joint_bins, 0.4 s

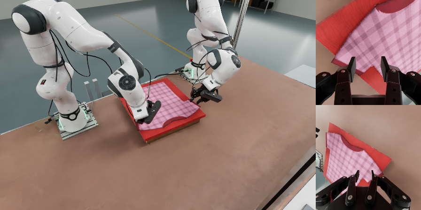R joints 54 -2 -15 -144 36 140 -14, 322 -185 154, -19 34 -92, 35 -85 -39, 45. L joints -70 19 37 -118 -41 113 25, 366 135 155, -39 -26 -88, -49 -75 44, 45. Camera 962 -546 878, -63 43 -65, 56 83 0

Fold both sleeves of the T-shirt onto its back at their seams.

117 109 155 106 80 145 224 149 112 102 131 102 161 154 57 150
